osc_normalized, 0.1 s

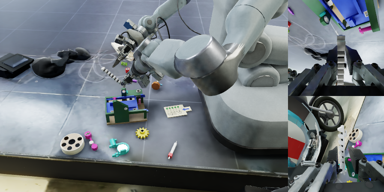R 492 -55 276, 54 77 -34, 36 -57 -74, 21. L 451 14 221, 45 -43 -78, 48 86 -20, 14. Camera 368 863 873, -1 -76 -65, -100 2 0

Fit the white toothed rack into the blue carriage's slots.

[-0.027, -0.028, 0.002, -0.010, 0.003, 0.037, 0.60, -0.020, 0.016, 0.015, 0.015, 0.026, 0.028, 1.00]
